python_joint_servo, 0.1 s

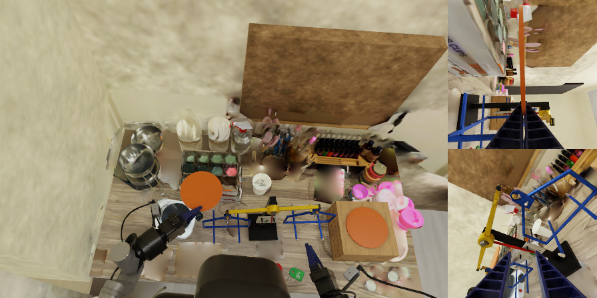R joints 46 -57 11 -127 -43 -28 -39, 283 -268 226, 96 28 -11, 5 -50 -87, 36. L joints 5 27 -11 -98 132 37 112, 394 95 197, 71 -71 2, -1 2 100, 4. Camera 31 14 1301, 48 1 -88, 7 -100 2
right.servo_j([0.801, -0.987, 0.194, -2.222, -0.749, -0.488, -0.680])
right.gripper.move(0.036)
left.servo_j([0.089, 0.474, -0.188, -1.707, 2.296, 0.647, 1.947])
left.gripper.move(0.004)

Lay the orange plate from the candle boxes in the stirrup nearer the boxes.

left.servo_j([0.196, 0.501, -0.165, -1.817, 2.307, 0.656, 1.950])
left.gripper.move(0.000)
